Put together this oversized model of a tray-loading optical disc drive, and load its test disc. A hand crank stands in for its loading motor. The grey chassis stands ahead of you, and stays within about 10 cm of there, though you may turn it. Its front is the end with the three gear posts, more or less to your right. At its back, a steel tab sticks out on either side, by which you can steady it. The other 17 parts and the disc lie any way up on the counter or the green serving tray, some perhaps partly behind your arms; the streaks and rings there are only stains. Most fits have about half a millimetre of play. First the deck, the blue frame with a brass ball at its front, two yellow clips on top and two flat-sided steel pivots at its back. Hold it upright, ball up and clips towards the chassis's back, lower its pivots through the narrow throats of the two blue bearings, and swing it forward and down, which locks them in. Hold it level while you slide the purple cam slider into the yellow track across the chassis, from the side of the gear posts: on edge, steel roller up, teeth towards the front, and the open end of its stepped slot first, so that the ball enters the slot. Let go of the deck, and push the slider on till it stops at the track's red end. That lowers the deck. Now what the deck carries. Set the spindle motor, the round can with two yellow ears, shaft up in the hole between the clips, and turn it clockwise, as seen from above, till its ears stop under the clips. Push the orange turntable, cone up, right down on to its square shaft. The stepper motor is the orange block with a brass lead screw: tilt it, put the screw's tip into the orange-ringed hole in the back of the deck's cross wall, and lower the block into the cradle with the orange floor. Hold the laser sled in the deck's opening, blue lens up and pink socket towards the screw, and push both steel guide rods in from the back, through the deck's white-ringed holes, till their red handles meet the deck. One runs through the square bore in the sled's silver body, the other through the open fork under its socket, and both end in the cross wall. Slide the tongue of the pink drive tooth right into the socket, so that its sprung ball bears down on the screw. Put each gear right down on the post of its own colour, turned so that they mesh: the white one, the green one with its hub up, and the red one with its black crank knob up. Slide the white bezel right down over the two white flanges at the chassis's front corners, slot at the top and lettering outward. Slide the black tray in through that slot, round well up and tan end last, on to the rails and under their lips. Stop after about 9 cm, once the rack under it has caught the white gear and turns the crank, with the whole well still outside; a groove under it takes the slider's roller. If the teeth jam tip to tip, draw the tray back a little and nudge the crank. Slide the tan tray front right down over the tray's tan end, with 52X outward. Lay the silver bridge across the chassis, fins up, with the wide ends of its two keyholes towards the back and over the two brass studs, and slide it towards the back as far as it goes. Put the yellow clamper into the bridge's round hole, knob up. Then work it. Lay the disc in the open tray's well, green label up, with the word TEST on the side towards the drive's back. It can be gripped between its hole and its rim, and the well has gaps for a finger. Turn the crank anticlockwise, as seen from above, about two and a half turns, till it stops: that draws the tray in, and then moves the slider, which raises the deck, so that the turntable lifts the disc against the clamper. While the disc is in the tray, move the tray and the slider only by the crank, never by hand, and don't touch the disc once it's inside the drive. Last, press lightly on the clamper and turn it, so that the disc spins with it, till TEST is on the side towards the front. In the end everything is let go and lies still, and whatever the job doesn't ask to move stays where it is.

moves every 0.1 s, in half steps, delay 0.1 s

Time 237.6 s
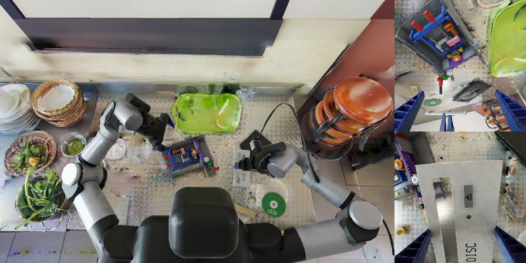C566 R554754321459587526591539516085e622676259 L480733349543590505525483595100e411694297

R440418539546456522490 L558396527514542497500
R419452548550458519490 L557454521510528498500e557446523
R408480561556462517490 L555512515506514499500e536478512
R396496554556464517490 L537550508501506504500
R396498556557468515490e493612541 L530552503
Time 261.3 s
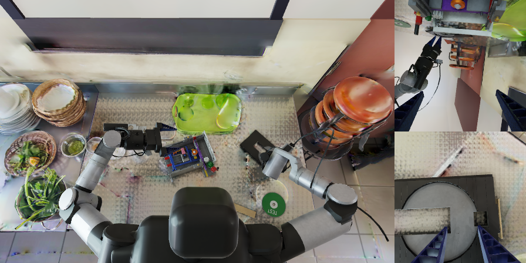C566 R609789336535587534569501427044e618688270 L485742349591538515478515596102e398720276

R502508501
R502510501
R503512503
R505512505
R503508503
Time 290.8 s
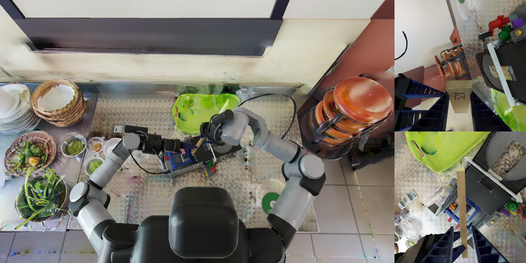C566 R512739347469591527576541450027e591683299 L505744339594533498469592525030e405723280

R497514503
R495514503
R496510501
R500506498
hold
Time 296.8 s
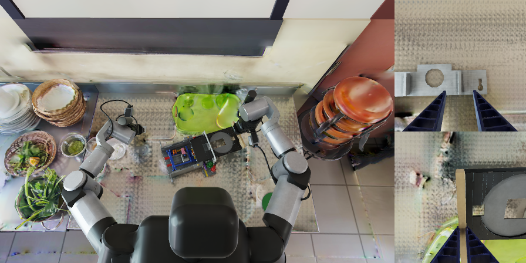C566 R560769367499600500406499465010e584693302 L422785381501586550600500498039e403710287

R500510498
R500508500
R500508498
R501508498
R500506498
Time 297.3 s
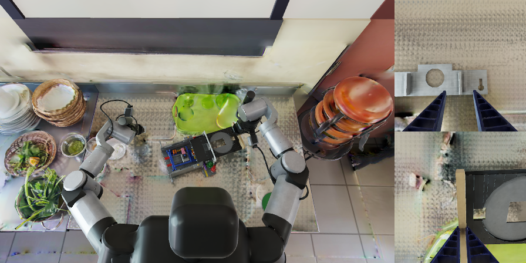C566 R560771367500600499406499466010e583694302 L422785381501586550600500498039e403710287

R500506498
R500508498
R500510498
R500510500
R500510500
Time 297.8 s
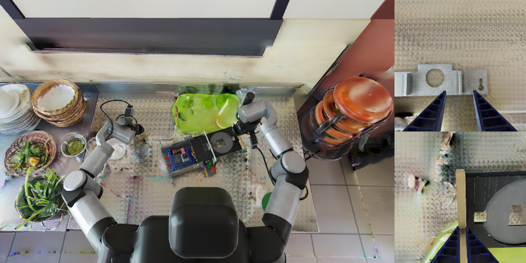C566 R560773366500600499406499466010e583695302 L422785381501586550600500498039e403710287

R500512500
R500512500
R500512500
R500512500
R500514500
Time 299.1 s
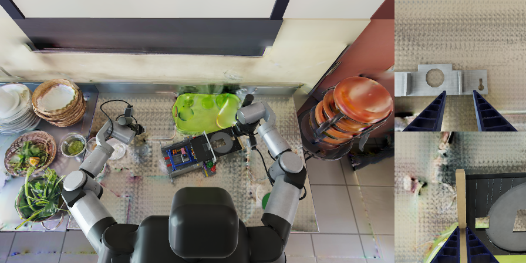C566 R560777366500600499406499465011e582697302 L422785381501586550600500498035e403710287

L500500500500500500489
hold
hold
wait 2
R500494500 L500504502
R500488500 L501510504
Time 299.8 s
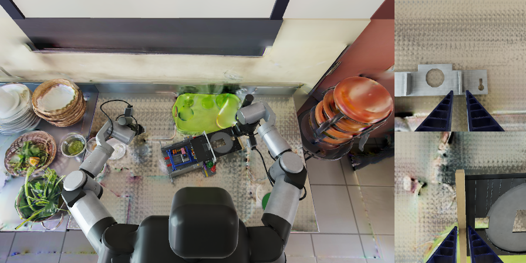C566 R560777366500600499406499465017e583696302 L422786381501587550600500499019e403710288

R498486500 L503512505
R499484502 L503510505500500502500
R499488502 L503506503
R499488502 L503506503
R498486500 L501508506
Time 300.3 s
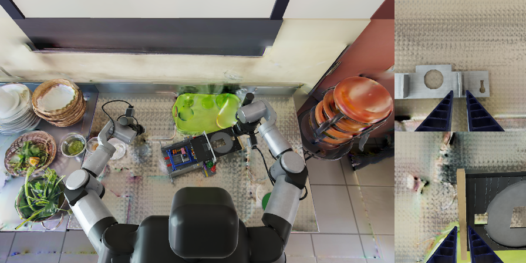C566 R561774366500600498406500466017e583695302 L422788382500587550600501499019e405711289

R496482501 L502510508
R496484501 L502510508
R498488500 L501506506
R498488500 L503508505
R497486503 L503508505
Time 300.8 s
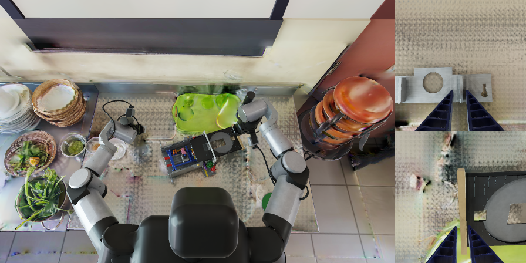C566 R561771366500600498406500466017e584694302 L422790384499587550600501499019e406712289

R497484503 L503510505
R498484500 L502510508
R498488500 L503508505
R496492501
R496496501
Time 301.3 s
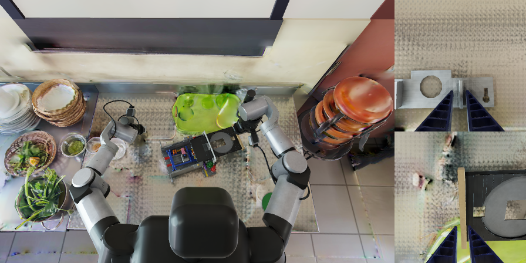C566 R561768366500600499406500466017e584692302 L422792385499587550600501499019e408713290

R496496501
R496498501
R498498500
hold
hold
R496498501
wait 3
L500500500500500500480
L500500500500500500480
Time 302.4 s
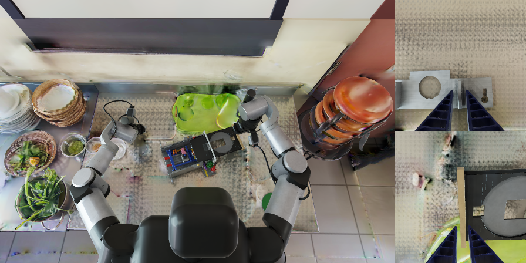C566 R560768366500600499406500466017e584692302 L422792385500587550600501499013e408713290

L500500500500500500493
hold
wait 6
L507464496500504500497
L516428490498508500497
L552414475498522500497
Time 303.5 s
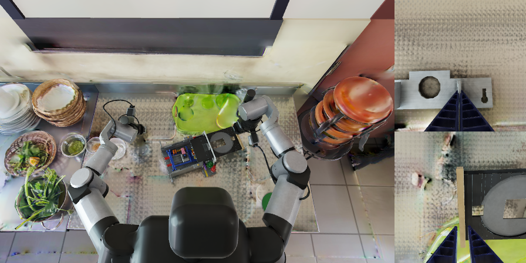C566 R560768366500600499406499466017e584692302 L423786383501587549600502496004e406710290

L583424459496536501497
L595430450492542502497
L593426451494542501497
L596440448496542501497
L598458445496542501497
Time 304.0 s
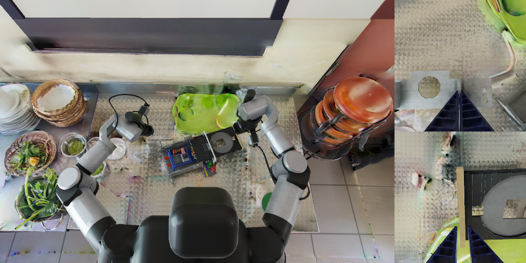C566 R560768366500600499406499466017e584692302 L444769372515590542594501465004e402702289

L603480440498542500497
L609494439500542498497e514518507
L612502434500542498497e521524509
L608500437500542498497
L606500435500542498497
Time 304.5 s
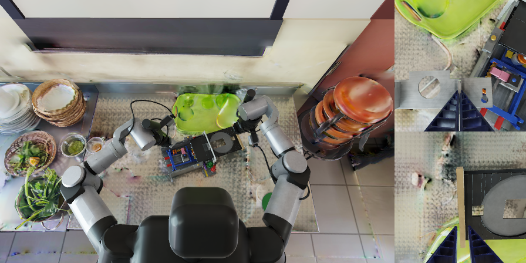C566 R560768366500600499406499466017e584692302 L472765357530590532573500432004e405703292

L608498437501542496497
L608498435502542493497
L608498437504540493497
L592508445505534495497
L576514455505530495497
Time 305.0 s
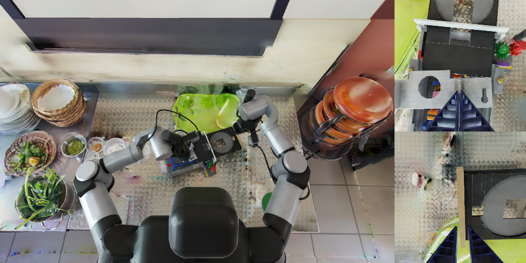C566 R560768366500600499406499466017e584692302 L500765340544588520543499410004e414707296

L539524476501516498497
L511528493
L496520501
L500506498
hold
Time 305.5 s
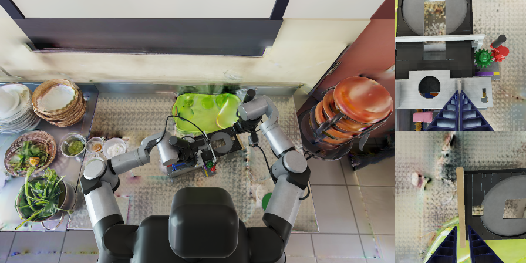C566 R560768366500600499406499466017e584692302 L507770336547587517534500406004e418711297

hold
L502502501
L505504503499500502497
L503506503
L500506502
L500508500
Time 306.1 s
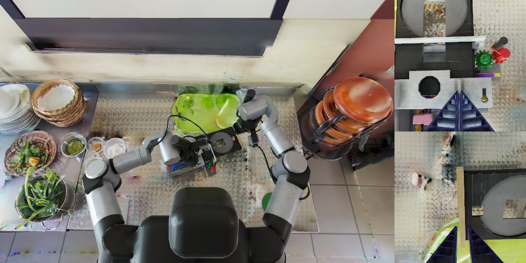C566 R560768366500600499406499466017e584692302 L507771337546587516534500406004e419711297

L500508500
L498508499
L498506499
L498508499
L498510499
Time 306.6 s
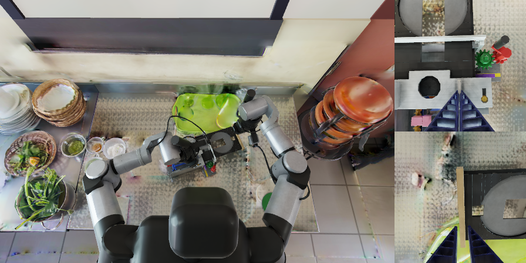C566 R560768366500600499406499466017e584692302 L508772337546587516534500406004e419712297

L498512500
L498512500
L498508500
L496506499
L495506497
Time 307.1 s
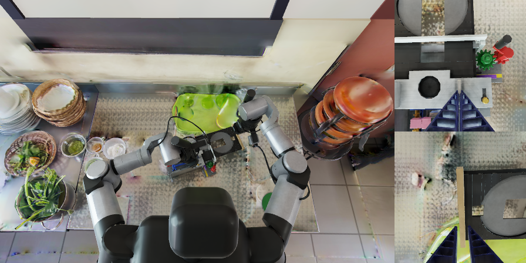C566 R560768366500600499406499466017e584692302 L508773337547587517534500406004e419712297

L495506497
L495506497
L496506499
L496506499
L495506497
L498504499499498502508
L500504500
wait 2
L498504499
L498504499
L498504499
L498504499
L498504499
L498504499
L493504498
L491504496
L489504497
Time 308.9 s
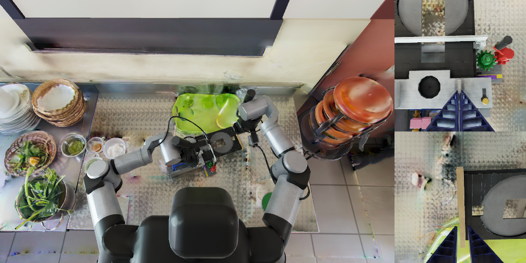C566 R560768366500600499406499466017e584692302 L508773337546587517534500406004e419712297

L486504495
L486504495
L486504495
L487504497
L487504497
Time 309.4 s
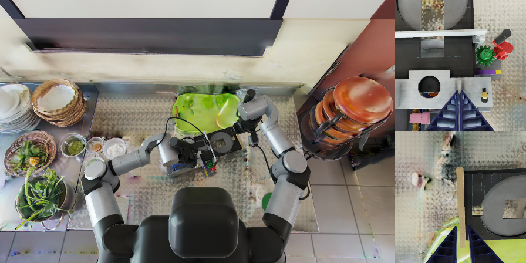C566 R560768366500600499406499466017e584692302 L506773336546587517534500406004e417712296

L485504497
L485504496
L489502498
L500500500
L500500500500500500500
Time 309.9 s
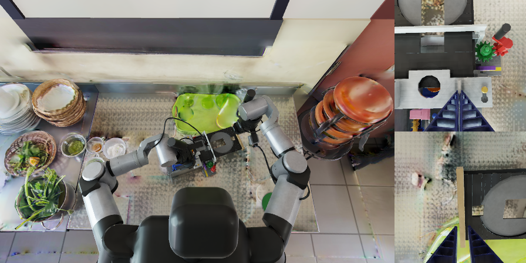C566 R560768366500600499406499466017e584692302 L504773335546587517534500406004e416712296

hold
hold
hold
hold
L498500500500500500514
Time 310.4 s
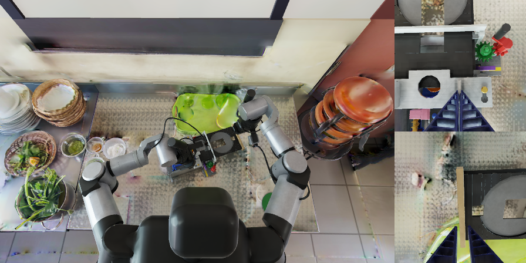C566 R560768366500600499406499466017e584692302 L504773335546587517534500406004e416712296

L500500500500500500508
hold
hold
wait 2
L491484498
L482468494
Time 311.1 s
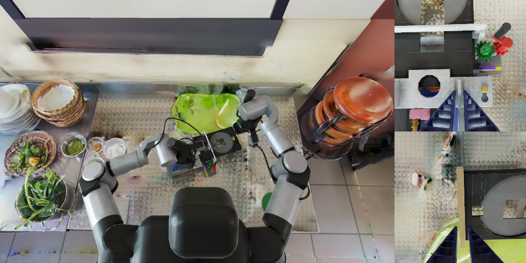C566 R560768366500600499406499466017e584692302 L504773335546587517534500406012e415711295

L476456487500502500500
L474456477500506500500
L462472443500518502500
L454488412500530502500
L449500393499534502500
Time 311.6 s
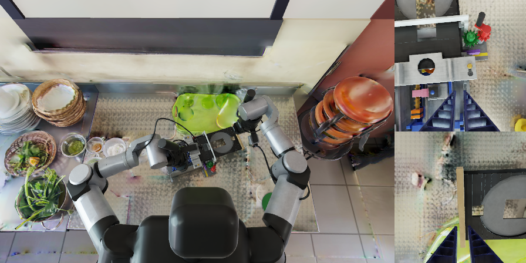C566 R560768366500600499406499466017e584692302 L494765323547588510522500402012e405706290

L448498389500536500500
L451512392500536500500
L453526400500534498500
L459554409498536499500
L464578420498534499500
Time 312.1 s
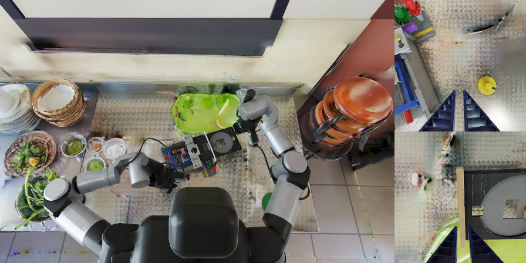C566 R560768366500600499406499466017e584692302 L482771298548588495488501401012e391703277

L473570439497526497500
L479552454496518499500
L489526478498508500500
L496508493e498510492
hold
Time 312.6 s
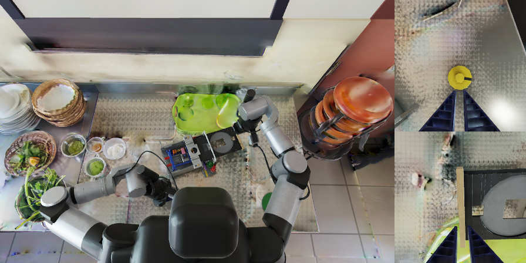C566 R560768366500600499406499466017e584692302 L478782288548587486474499404012e388706271

hold
hold
hold
L504504501500510500525
L508508500500518498525
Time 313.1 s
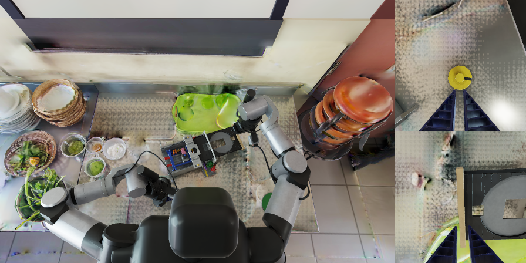C566 R560768366500600499406499466017e584692302 L478782288548587486472500404018e388707271

L511510502500520498515
L508512500500514500500
L508510498498510500500
L508510498498510500500
L506506501
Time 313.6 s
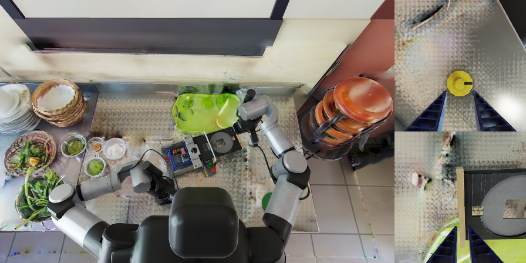C566 R560768366500600499406499466017e584692302 L480785288546586479458500409037e392711274

L504508499
L503512497
L505512497
L505508497
L505510497
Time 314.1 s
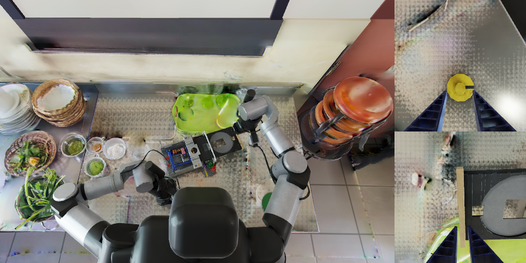C566 R560768366500600499406499466017e584692302 L482787287545586478457499410037e394713275

L507512496
L507514496
L505508497
L501504498
Le499492504
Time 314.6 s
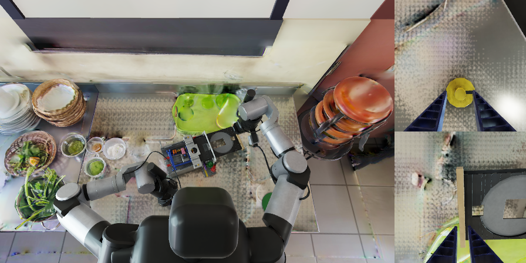C566 R560768366500600499406499466017e584692302 L483789287545586478457499410037e394715275

Le499492504
hold
hold
hold
L500500500500500500462
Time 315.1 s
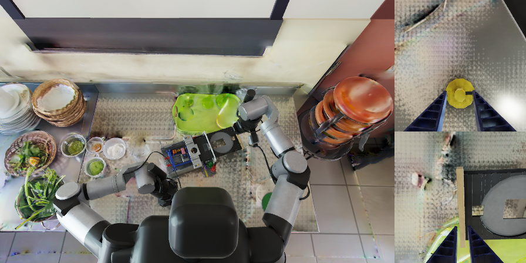C566 R560768366500600499406499466017e584692302 L483789286545586478457499410037e394714276

L500500500500500500462
L500500500500500500477
L500500502500500500487
L500500502500500500487
L500500500500500500487
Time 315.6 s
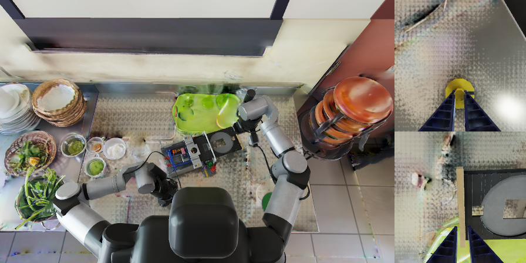C566 R560768366500600499406499466017e585692301 L483789287545586478457499410014e394713276

hold
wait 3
R519508469500488500540 L503464505500498500490
R536516436500474500540 L505428511
R548524410500466500529 L516414548504488499490
R546526400500462500510 L522416573504478501490
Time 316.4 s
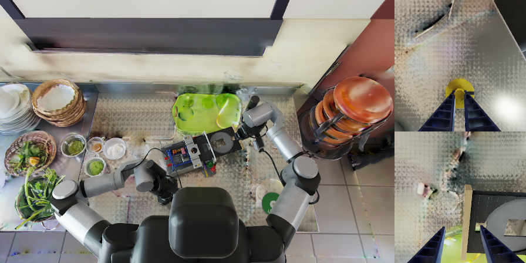C566 R565770358500600499411500455053e594692296 L484780288546586478460498408014e395710278

R551526395500460500500 L525420587504476501490
R549526396500460500500 L530426589502478501490
R551526395500462500500 L532454599502476501490
R550526393498462500500 L535476609502476501490
R551526395498462500500e547474414 L534492613502474500490
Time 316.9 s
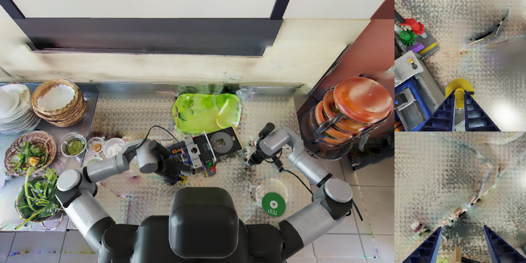C566 R581777329500600500435500424059e616687273 L492764314548587491483499402014e403704290

R551526395500462500500e539468414 L535498617502474500490
R553526397500464500500 L536500615500474500490
R553526395500464498500 L536500615500474500490
R553526395498464499500 L527510594500478500490
R552526393498464500500 L520518575500484498490
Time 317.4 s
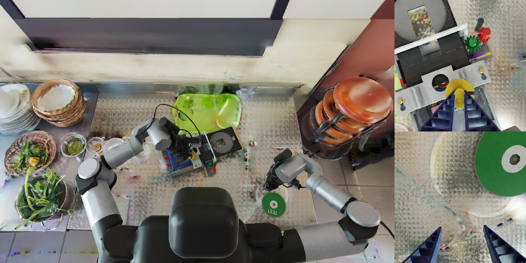C566 R594783304501600501467501406059e623676255 L501764342550587502505500400014e417705298

R541522414498472500500 L509524539500492500490
R531516433496480499500 L501524514
R515508468498490500500 L500516500
R505502486 L498506500e501512496
hold
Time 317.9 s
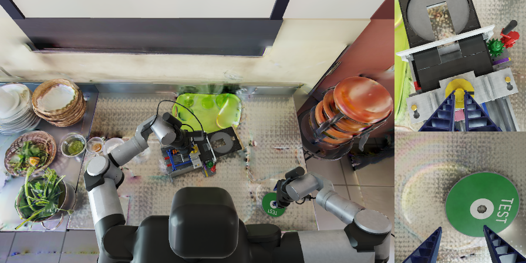C566 R601786291500600500482501402059e622667248 L503768347549587504508500400014e422707300

hold
hold
hold
hold
hold
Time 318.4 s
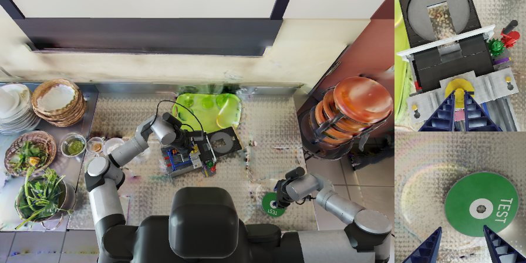C566 R601786290500600500482500402059e622667248 L503768347550587504508500400014e422708300

hold
L502504500
L506506499
L503506497
L502508500
L500508500
L500506498
L500506498
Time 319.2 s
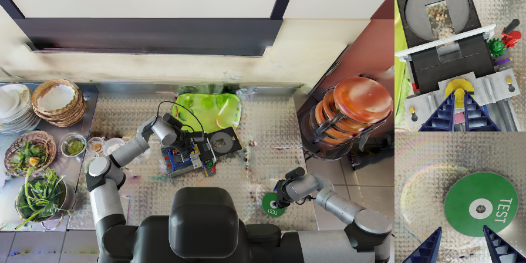C566 R601786290500600500482500402059e622667248 L503770346550587504508500400014e423709300

L500506498
L500508500
L500510500
L500510500
L500512500
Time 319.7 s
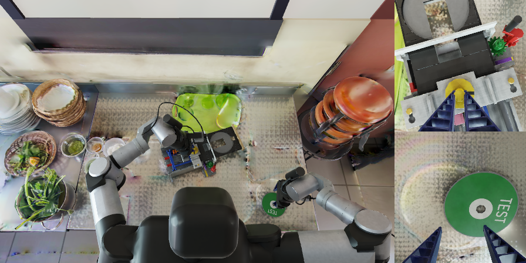C566 R601786290500600500482500402059e622667248 L503772346550587504508500400014e423709300

L500508500
L500500500
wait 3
L500500500500500500514
L500500500500500500509
L500500500500500500506
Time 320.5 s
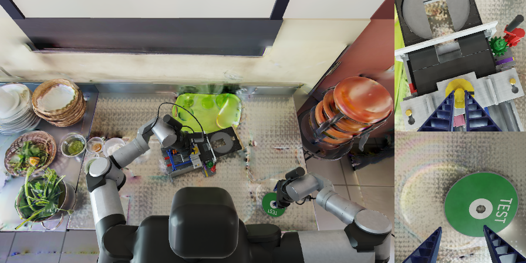C566 R601786290500600500482500402059e622667248 L503772346550587504508500400022e423710300

hold
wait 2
R504504499500506498500 L498496500
R508508500500510498500 L496492499
R508510498500510500500 L494488499
R512510499500512500500 L496486499
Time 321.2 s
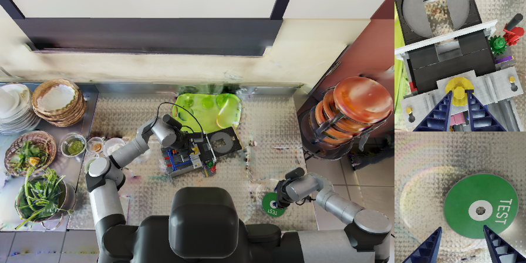C566 R602788290501600500476500403059e623668248 L502771346550587504508500400022e422709299

R512510499500512498500 L494486501
R511510502500510500500 L494486499
R508510500500508500500 L494486499
R508510500500508498500 L496488499
R504512501 L496488501
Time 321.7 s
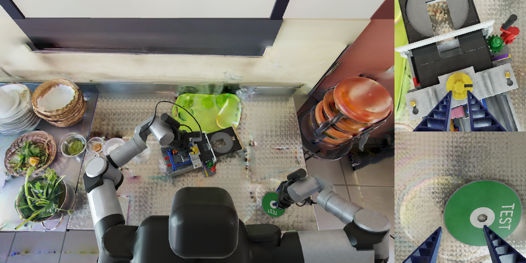C566 R604790290501600500468500405059e623669248 L501768346550587504508500400022e421708299

R504514501 L494486499
R502514500 L494486499
R502510501 L496488501
R502510501 L498492500
R502510501
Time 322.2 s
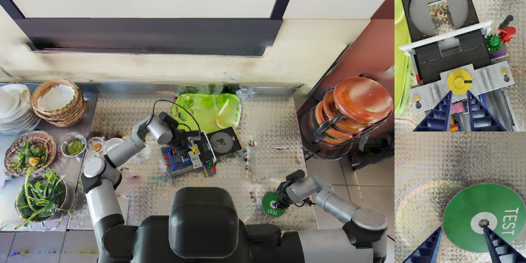C566 R605793290501600500467500405059e623671249 L500766346550587504508500400022e420707299

R500508500
R500508502
R500508502
R502508501
R500500500
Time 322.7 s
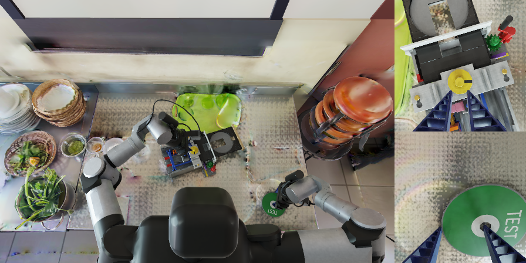C566 R604794290501600500467500405059e623672249 L499766346550587504508500400022e419707299

hold
R500498500
hold
hold
hold
